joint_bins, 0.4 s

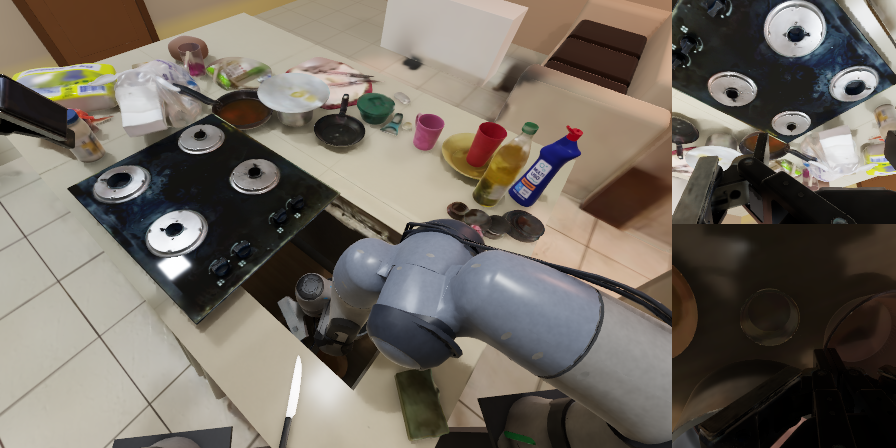R joints 52 88 -7 -84 -16 173 133, 389 60 67, 13 -6 -99, 90 43 9, 6. L joints 5 -63 6 -158 3 126 7, 353 390 848, 51 3 -86, -2 100 2, 88. Camera 57 82 1077, 57 -10 -81, -10 -99 5

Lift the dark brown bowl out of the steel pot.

128 128 128 128 127 129 128 59 128 128 128 128 128 128 128 254
